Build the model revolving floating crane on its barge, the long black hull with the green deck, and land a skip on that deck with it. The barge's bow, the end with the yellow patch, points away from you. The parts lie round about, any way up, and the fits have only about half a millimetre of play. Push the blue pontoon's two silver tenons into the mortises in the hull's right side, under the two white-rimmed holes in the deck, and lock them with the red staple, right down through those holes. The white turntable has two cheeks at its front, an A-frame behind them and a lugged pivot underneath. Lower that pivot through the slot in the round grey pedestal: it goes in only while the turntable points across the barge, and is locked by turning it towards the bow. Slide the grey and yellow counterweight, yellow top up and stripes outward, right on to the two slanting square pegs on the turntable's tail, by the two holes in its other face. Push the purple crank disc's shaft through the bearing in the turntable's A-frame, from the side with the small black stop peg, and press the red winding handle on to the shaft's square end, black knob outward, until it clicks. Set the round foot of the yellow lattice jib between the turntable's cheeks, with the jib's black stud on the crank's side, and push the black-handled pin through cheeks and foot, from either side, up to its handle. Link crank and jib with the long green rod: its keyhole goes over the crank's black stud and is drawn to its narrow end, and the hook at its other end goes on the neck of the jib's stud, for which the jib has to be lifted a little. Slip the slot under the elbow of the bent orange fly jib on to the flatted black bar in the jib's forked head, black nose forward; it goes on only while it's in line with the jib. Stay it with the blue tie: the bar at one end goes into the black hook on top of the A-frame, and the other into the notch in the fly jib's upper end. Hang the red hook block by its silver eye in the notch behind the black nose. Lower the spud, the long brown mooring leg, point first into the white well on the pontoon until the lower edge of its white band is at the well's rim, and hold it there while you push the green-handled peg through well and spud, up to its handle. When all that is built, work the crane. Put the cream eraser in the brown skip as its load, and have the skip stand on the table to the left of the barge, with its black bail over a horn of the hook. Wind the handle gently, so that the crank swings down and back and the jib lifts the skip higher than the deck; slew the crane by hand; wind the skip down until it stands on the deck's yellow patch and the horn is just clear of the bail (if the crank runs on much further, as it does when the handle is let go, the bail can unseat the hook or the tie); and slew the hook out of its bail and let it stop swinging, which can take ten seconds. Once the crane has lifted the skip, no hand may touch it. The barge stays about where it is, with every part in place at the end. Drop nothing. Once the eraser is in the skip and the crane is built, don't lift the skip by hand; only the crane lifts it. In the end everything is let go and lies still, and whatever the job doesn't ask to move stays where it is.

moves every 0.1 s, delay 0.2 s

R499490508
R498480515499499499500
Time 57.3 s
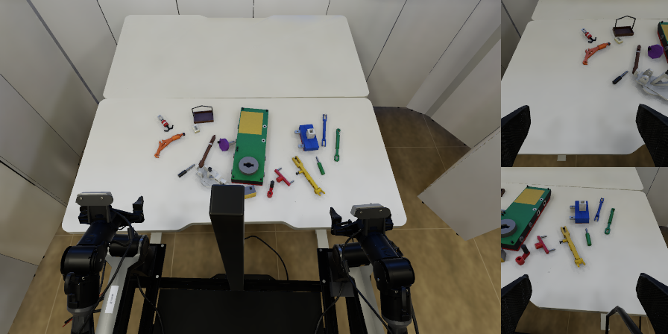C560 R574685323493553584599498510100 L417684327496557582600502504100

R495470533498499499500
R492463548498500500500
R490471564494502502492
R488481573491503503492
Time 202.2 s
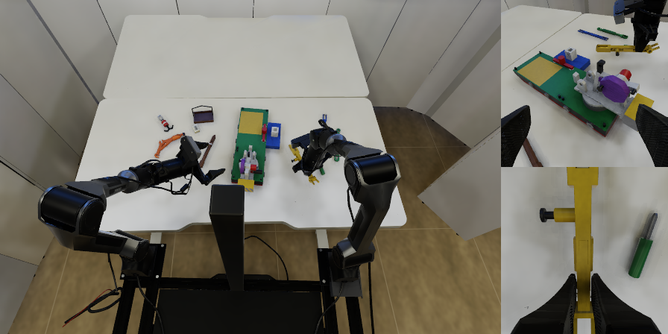C560 R555729379500600507592497539012 L477701373573546550551512415099

R441471532509519501490 L510537522504515507500
R440470528510519502490 L507531516503512505500
R438468522510520503490 L503518508502507502500
R437466517510520505490 L501507504501504500500
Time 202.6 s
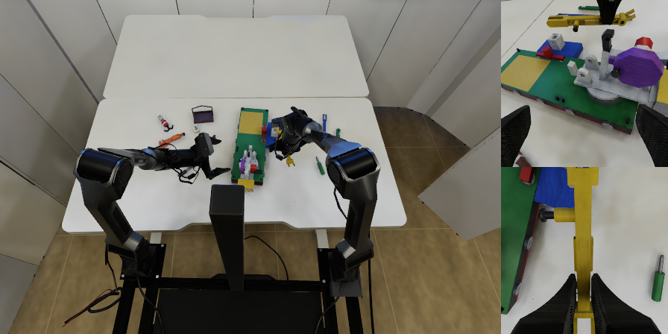C560 R536720391502598517598494520012 L483714382576553538531522407099

R439468511510519506490 L499501501
R442471506510518506490
R460488503508513504490
R477503502505509503490
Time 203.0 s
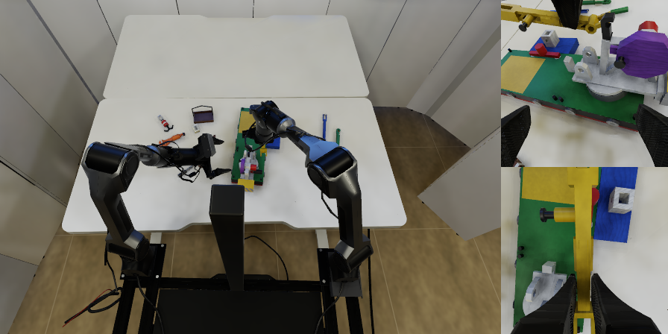C560 R514712397501596528600499500012 L483718384577554535526524406099

R492505503503505501490
R497502503502503501490
R499497502
R499495502
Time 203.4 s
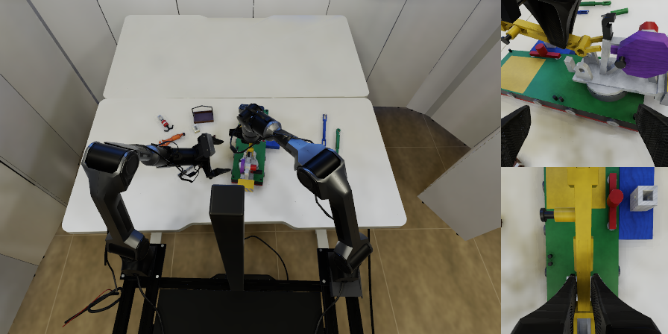C560 R506713397502595532600502490012 L483718384578553535526523406099

R500494502
R500494503
R500495503
R500495502
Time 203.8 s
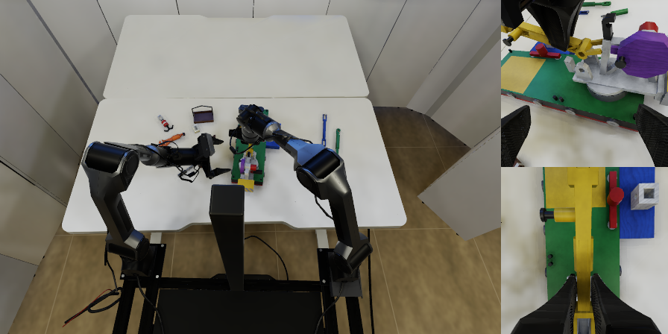C560 R506713397502595532599501489012 L483717384578553535526523406099

R499495502
R499496501
R499496501
R499496501
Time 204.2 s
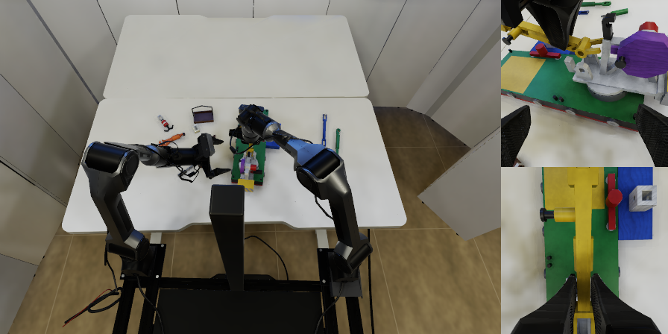C560 R506713397502595533599501489012 L483717384578553535526523406099

R499496501
R499497501
R499498501
hold
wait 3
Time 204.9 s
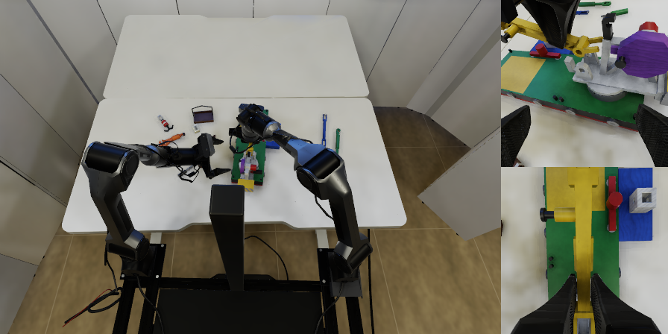C560 R506712398502594533599502489012 L483717384578553535526523406099

R500502499
R500504499499500499490
R500504499
R500505499
R501506499
R501507499
R501508499
R501509499
R501509499
R501509499
R500509498
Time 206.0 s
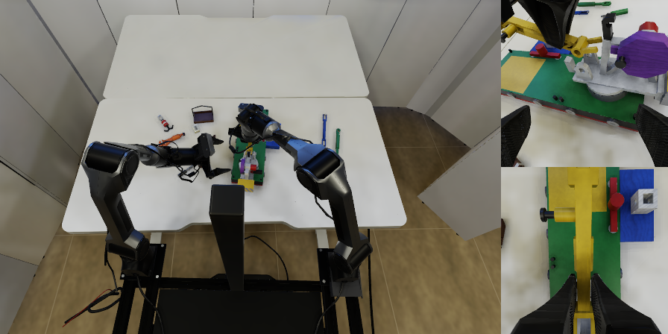C560 R505712398501594534599502489012 L483717384578553535526523406099

R500509498
R500509499
R500507499
R501504500
R503503501
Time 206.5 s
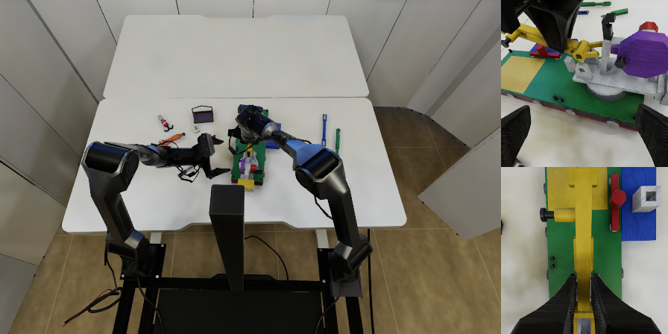C560 R505714398502594533599501489012 L483717384578553535526523406099

R503503501
R503503500
R502503499
R502502499
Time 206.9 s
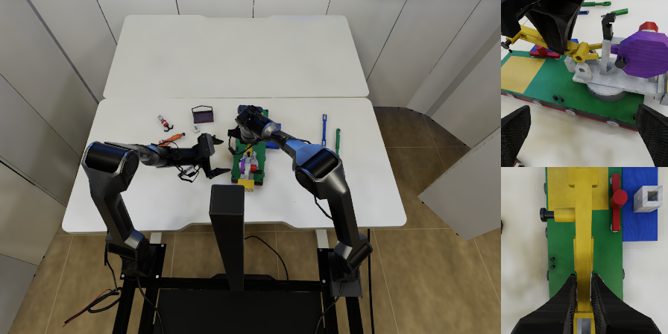C560 R505714398502594533599502490012 L483717384578553535526523406099

R502502499
R503503499
R503502499
R502502499
R502502498
R502502498
R502502499
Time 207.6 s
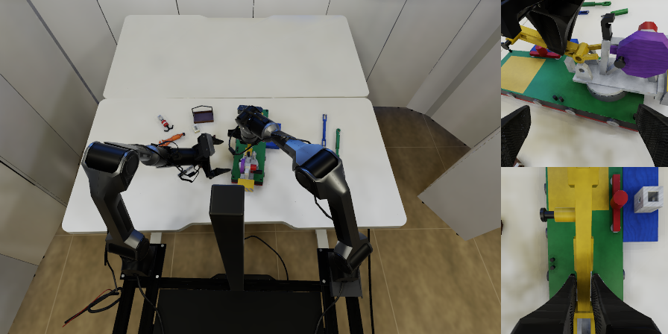C560 R505714398502594533599502490012 L483718384578553535526523406099

R502501499
R502501499
R501502499
R502502499
R501501499
hold
R502498499
R504496499
R503496499
R503495500
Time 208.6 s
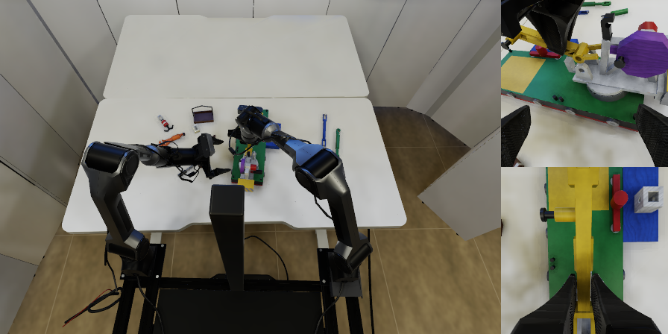C560 R505714398502594534599502490012 L483718384578553535526523406099

R502494500500500499490
R502494500
R501494500
R500493501
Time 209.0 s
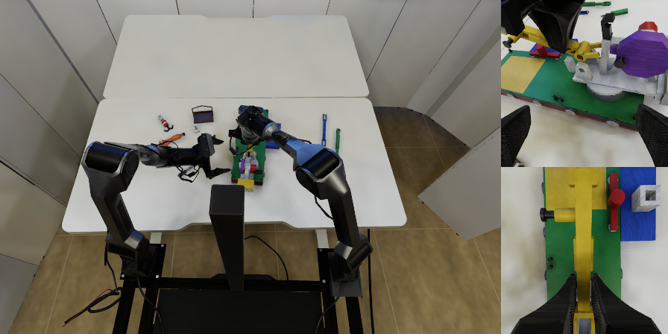C560 R506714398502594533599501489012 L483718384578553535526523406099

R500493501
R500493501
R500493501
R499495501
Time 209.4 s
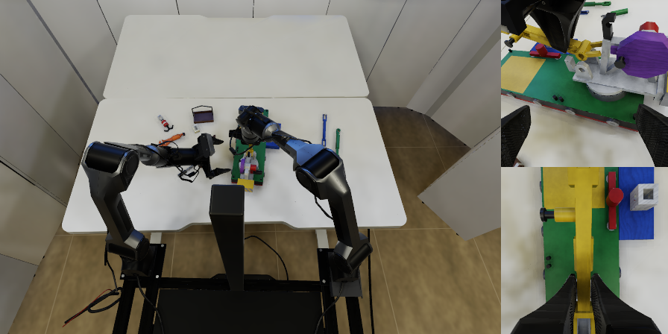C560 R506714397503595532599501489012 L483718384578553535526523406099

R499498501
R498500501
R496502501
R496504501
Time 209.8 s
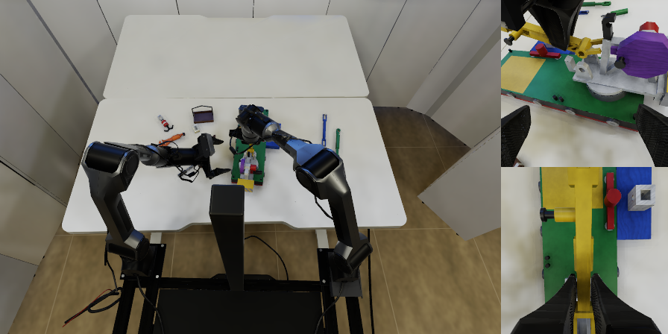C560 R506714397504595532599500489012 L483718384578553535526523406099

R496505501
R496506500
R497507500
R497507500
R496506500
R496506500
R496506500
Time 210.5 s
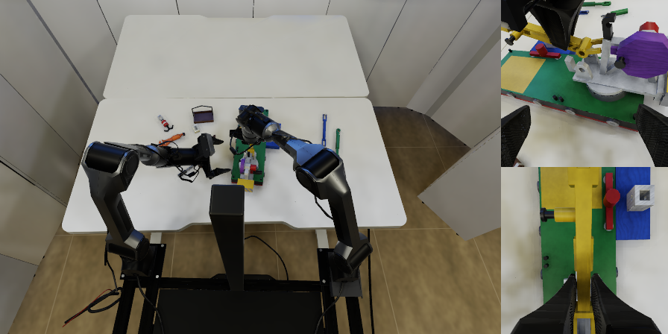C560 R507714397504595532599499489012 L483718384578553535526523406099

R496506500
R497504500
R498504500
R498503500
R499503500
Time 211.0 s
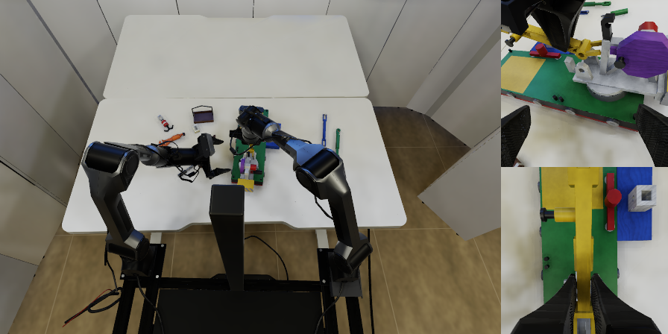C560 R506714397504594533599500489012 L483718384578553535526523406099

R498500500
R498497499
R498495498500500501490
R498494499
R497494499
R497493499
R497493498
R498493499
R498493499
R498492499
R498492499
R500495500
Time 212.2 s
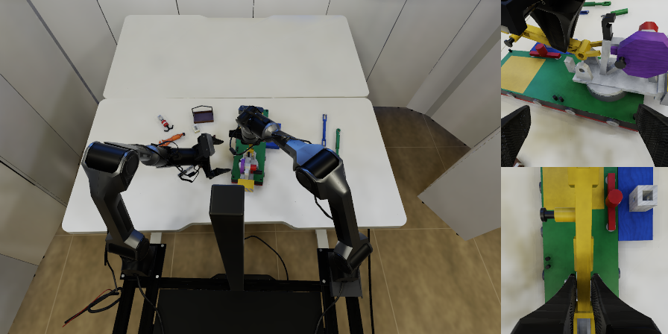C560 R506714397503594533599500489012 L483718384578553535526523406099

R501497500
R502499501
R503501501
R502502501
R501502500
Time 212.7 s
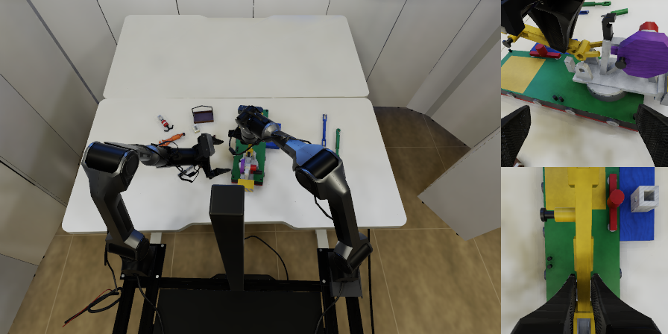C560 R505714397503594533599500490012 L483718384578553535526523406099

R502503500
R502502500
hold
hold
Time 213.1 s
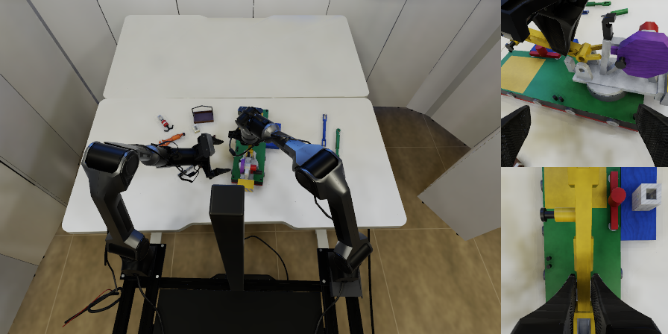C560 R505715397503594533599500490012 L483718384578553535526523406099

R502499501
R502499501
R501499501
R501499501
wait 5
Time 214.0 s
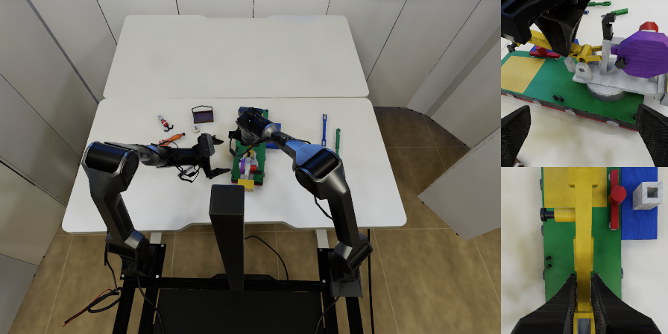C560 R505716397503594533599501490012 L483718384578553535526523406099

hold
R500502500
R499504499
R498506499
R498509499
R498510499
R498509499
R498505500
R498503500
